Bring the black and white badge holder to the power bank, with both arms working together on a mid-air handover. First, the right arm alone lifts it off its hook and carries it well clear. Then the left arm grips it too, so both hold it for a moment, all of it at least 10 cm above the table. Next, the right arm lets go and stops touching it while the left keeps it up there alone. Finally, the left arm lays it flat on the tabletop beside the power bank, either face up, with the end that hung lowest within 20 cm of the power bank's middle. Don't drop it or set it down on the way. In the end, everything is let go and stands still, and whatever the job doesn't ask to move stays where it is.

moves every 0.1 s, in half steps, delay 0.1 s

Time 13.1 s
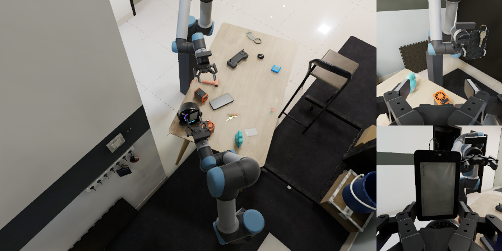C563 R507814423473501596596500527063 L526801474521534408402501478085

R576488605499524498490 L478488417478498497500
R568490594500520500490 L482490429480500497500
R549498566500514500490 L486492445486500498500
R537502550497512500490 L487492452486500498500
R519506526497506500490 L491496472492498499500
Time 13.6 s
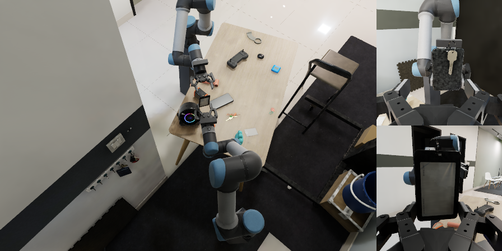C563 R522810444488500599599500512063 L522799457522518404403500477085

R511508514 L495498486
R504510505
R504510505
R504510505
R502508503
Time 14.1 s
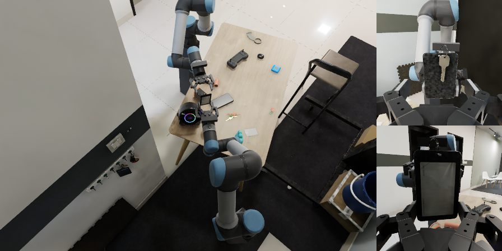C563 R523810446490500600600500510063 L522799455523516404403500476085

R501504502
hold
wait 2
L502502486
L505504474
L507508460
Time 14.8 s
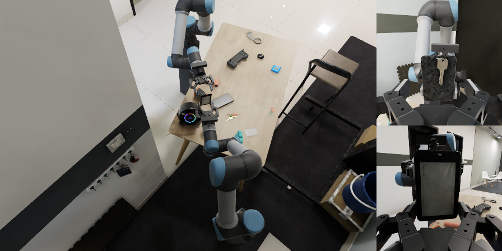C563 R524811446490501600600500510063 L522799453523516404403500477085

L509508456
L509508458
L511508464
L507506480502500499492
L506504488502500499492
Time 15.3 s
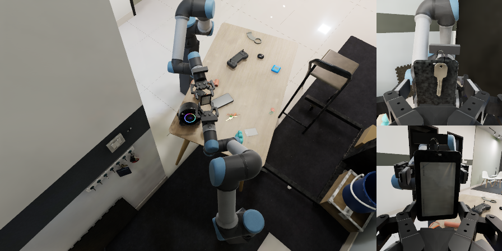C563 R524811446490501600600500510063 L523800444523515404403500477085

L503502498500500500488
L503500498500500500495
L503500500500500500460
L503502500500500500460
L504500502500500500460
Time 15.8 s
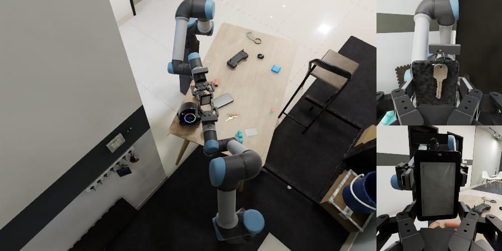C563 R523811446490501600600500510063 L523800443523515404403500477067

L501502502501500502460
L500502500501500502460
L501502502501500502460
hold
hold
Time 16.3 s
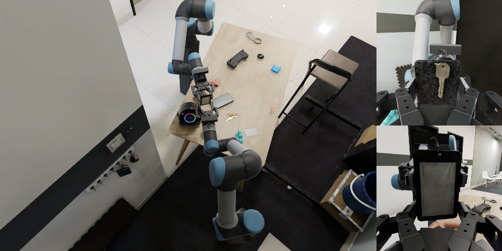C563 R523811446490501599599500510063 L523800443523516404403500476064

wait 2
R500500500500500500522
R500500500500500500522
R500498500500500500522
R500498500500500500515
R503498478
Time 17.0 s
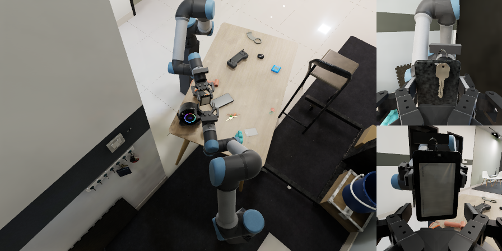C563 R524811446490501600600500510084 L523801443523516404403500477064

R504498455
R506498425 L517508510505496504490
R507496412 L533518518510494507490
R507496402 L564536535521488514490
R505494404 L582546543527484520490
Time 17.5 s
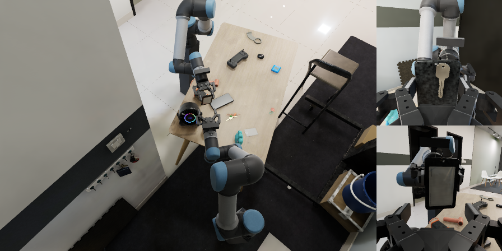C563 R525811433490501600600500510085 L527803445525521406403498474064

R502496419 L603558558535480526490
R501496434 L611562562536478528490
R498496464 L618566567539476528490
R497496482 L616566565539476528490
R496496495 L615566564540476530490
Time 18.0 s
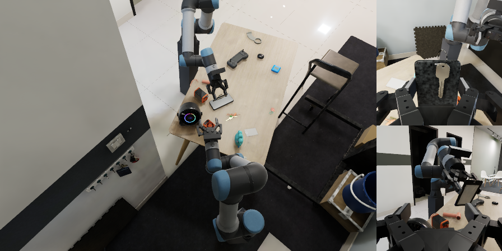C563 R527811419491501600600500509085 L551818459532552421411489457064

R496498495 L615564564538478531490
R496498495 L614564562537478530490
R496498498 L611564562536478528490
L608568557538476527490
L605572556538478527490
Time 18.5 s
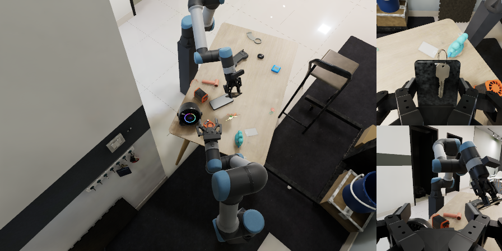C563 R526811419490501600600500510085 L576834474528581448424485437064

L600578553536478528490
L596582551536480528490
L585588544535480526490
L580594540534480525490
L557604530528482521490
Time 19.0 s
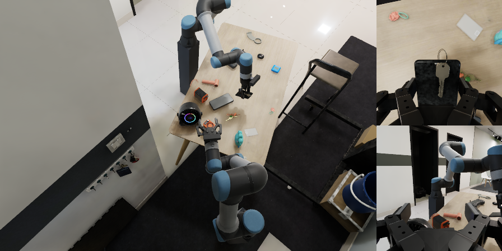C563 R526811419490501600600500510085 L598852486514596478438491422064

L541612522526484518490
L519614508522488516490
L510612503518490514490
L502592499513492510490
L502574499510494507490
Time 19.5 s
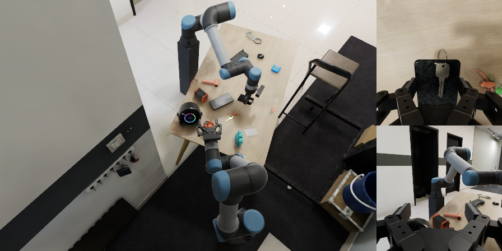C563 R526811419490501600600500510085 L604876490502600497448498415064

L503548498505496504490
L503536498
L502530499
L502532499
L502526499
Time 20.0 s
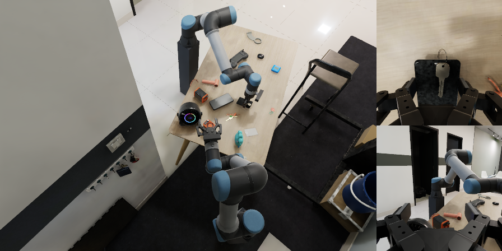C563 R526811419490501600600500510085 L604885490500600500450500413064

L502518499
L500512500
L500510500
L500508500
L500508500
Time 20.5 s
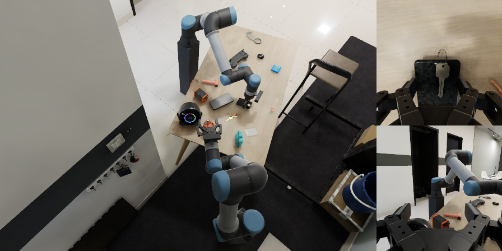C563 R526811419490501600600500510085 L604887490500600500450500413064

L500508500
L500506500
hold
hold
hold
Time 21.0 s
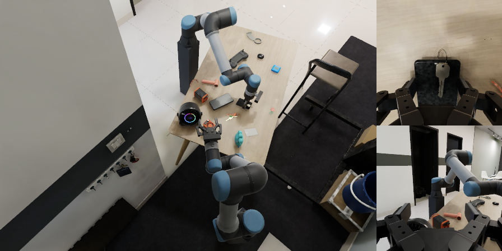C563 R526811419490501600600500510085 L604888490500600500450500413064

hold
L500500500500500500514
L500500500500500500514
L500498500500500500514
L500498500500500500510
L500480500
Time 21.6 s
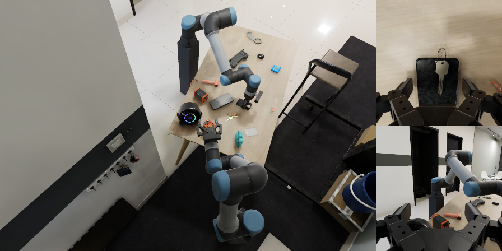C563 R526811419490501600600500510085 L604888490500600500450500413078

L500460500
L502430499
L502410496
L502398496499500498506
L502398496499500498506
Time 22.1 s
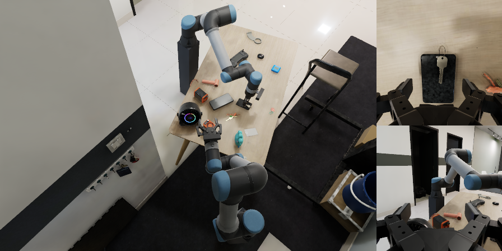C563 R526811419490501600600500510085 L604878490499600501450501413078

L502414496499500498506
L502430496
L500458497
L500474497
L500484497
